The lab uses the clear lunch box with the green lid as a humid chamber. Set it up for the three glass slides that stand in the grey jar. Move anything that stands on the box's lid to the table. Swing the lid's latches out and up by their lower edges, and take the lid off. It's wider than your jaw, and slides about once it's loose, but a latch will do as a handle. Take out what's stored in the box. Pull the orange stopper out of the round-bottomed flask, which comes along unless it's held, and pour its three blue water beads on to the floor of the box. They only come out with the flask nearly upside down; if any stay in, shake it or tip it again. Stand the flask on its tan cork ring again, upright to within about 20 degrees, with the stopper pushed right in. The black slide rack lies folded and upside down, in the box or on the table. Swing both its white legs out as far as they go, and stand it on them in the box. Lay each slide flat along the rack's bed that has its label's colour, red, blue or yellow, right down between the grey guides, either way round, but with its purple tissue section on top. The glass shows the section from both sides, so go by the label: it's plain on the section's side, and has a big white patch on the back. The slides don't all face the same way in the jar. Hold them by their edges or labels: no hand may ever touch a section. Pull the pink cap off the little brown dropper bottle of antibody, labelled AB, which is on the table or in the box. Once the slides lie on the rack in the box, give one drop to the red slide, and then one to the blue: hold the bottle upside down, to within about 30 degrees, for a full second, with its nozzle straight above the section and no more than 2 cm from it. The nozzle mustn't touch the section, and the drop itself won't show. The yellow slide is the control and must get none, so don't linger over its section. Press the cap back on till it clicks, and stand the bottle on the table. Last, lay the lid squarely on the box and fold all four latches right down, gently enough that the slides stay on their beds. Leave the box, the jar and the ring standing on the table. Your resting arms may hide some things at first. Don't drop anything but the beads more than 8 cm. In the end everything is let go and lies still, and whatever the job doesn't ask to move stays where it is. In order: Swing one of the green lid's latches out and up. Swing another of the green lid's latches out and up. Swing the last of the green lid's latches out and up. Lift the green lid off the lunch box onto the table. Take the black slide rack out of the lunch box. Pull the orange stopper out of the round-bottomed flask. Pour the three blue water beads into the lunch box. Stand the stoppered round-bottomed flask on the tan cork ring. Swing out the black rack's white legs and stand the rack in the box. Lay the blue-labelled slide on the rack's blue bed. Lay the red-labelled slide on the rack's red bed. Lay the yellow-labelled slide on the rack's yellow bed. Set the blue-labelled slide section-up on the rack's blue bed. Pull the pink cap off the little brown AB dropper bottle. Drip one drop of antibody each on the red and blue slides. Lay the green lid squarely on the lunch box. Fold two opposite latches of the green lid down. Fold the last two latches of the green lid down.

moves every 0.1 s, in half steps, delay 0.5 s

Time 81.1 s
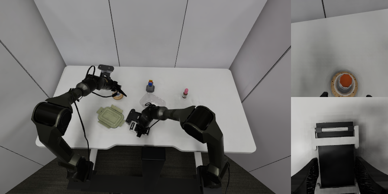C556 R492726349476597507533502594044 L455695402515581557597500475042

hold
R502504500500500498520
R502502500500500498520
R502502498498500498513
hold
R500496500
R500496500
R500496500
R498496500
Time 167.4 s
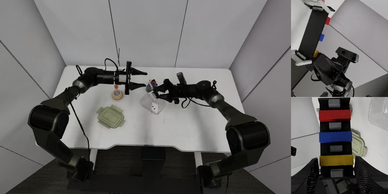C556 R514672373420552530546586476043 L504647374598520508511422561042

R509542524530474466490
R509540524530472466490
R507538524530472466490
R507536526532472468490
R507536526533472470490
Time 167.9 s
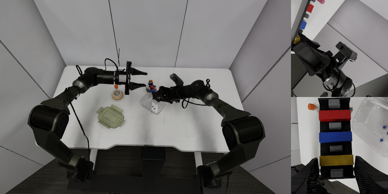C556 R514682373427564526566575502043 L504647374598520508511422561042

R507534528533470470490
R507532528531470470490
R507530528531470470490
R507530528531468470490
R506528530531468470490
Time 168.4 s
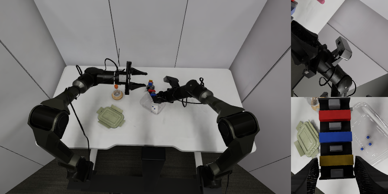C556 R515690375437574523577557530043 L504647374598520508511422561042

R506526530531468472490
R503516528523480481490
R503514526521482483490
R501512526521482485490
R501512528521480483490
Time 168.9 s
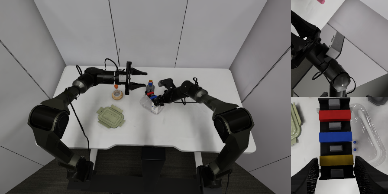C556 R517698376446581522575535556043 L504647374598520508511422561042

R501508526517486487490
R501508526517486487490
R499510526519484487490
R499508526519484487490
R499504524516490491490
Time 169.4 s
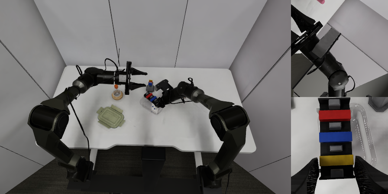C556 R517702378453585523567518572043 L504647374598520508511422561042

R499500522510496495490
R499496520508500500490
R499496518508500500490
R499496518508500500490
R497496518506502500490
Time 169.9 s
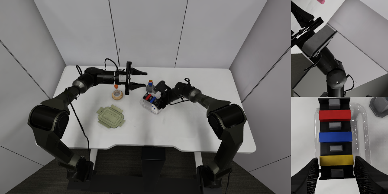C556 R518705379457587524558507581043 L504647374598520508511422561042

R499496514
R499498510
R500500504
hold
hold
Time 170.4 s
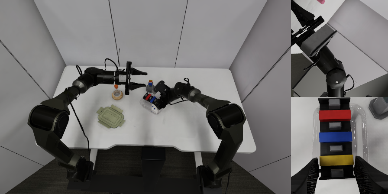C556 R518705380458587525557504582043 L504647374598520508511422561042

hold
R498520500
R498540500
R498536500
R498540494498502502490
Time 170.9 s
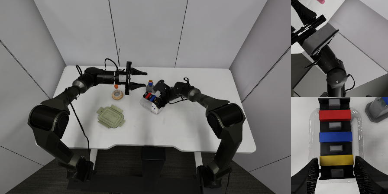C556 R517704382458587527557502582043 L504647374598520508511422561042

R498540494
R498540494
R500534494
R500528492
R502524494
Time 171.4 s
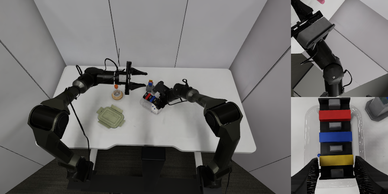C556 R517709383458587528558502582043 L504647374598520508511422561042

R502524494
R502522494
R502522494
R502522494
R502516494
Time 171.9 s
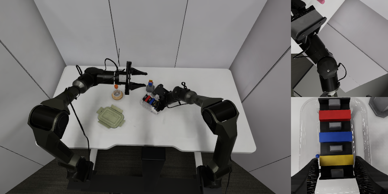C556 R517715383458586528558502581043 L504647374598520508511422561042

R502512492
R502508492
R502506492
R502506492
R502506492
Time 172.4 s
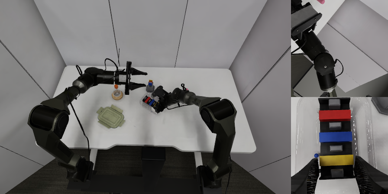C556 R516718383457586528558502581043 L504647374598520508511422561042

R502504494
R502504496
R502502496
R502502496
R502502496
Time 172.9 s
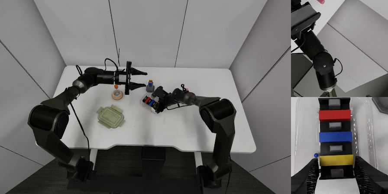C556 R516719383457586528558502581043 L504647374598520508511422561042

R502502496
R502502496
R502502496
R500502496
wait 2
R500502498500500498514
R500502498500500498511
R500502500500500498506
hold
R498498504
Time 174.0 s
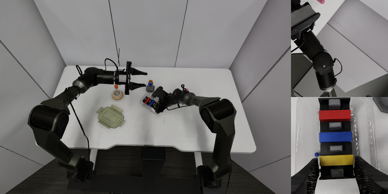C556 R517719383457586528558502581043 L504647374598520508511422561041

R498498504
R498498504
hold
hold
hold
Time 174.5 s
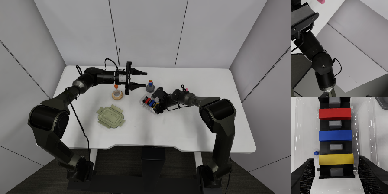C556 R517719382458587527559503581053 L504647374598520508511422561041

hold
R504470498 L491520490507502512500
R510444495 L483540481515504523500
R493428514509510510500 L475552475522506533500
R474424535515516515500 L471558475524506539500
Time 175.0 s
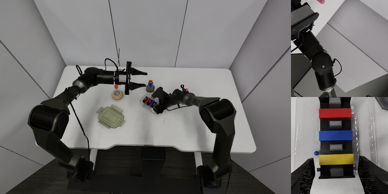C556 R517719382458587527558503581053 L504647374598520508511422561041

R474446537515516515500 L477542485518504529500
R465458550519522517500 L473542487518504529500
R455466562523528521500 L467546486520504531500
R463472554519524517500 L473538489515504525500
R467478556519528517500 L467540490517506527500
R465480562519532519500 L461544490522506533500
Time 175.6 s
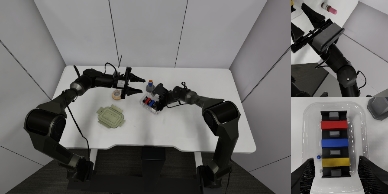C556 R515711384457585531560502580053 L500655369593535507527419552041

R464478570523538521500 L451548490526506539500
R466476570523540523500 L446550493528508541500
R475478565523542521485 L442548495528508541500
R483480561523544519485 L440546495528508541500
R491484555521546517492 L438542499528508541500
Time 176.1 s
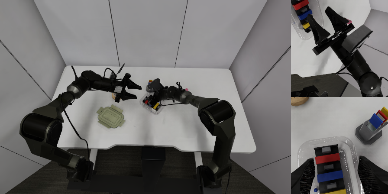C556 R507707393454576547571499571053 L494663366585552508544420541041

R496486548519548517500 L436538501528510541500
R506490540519548513500 L434532503528510541500
R512494533517548511500 L432530505528510539500
R519498525516548509500 L432526507528510539500
R525502519514550507500 L430522510528512541500
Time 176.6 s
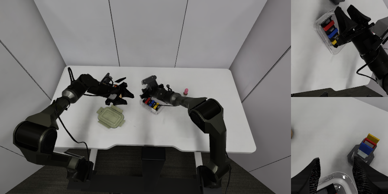C556 R500705405461562568587500550039 L483673363569571514567430523041

R530506508512550505500 L431516512530512541500
R534510500512552503500 L431512512530512541500
R536512492510548501500 L431508514528512539500
R535512486508544500500 L433506513528512539500
R529504488506532500500 L453502512519508527500
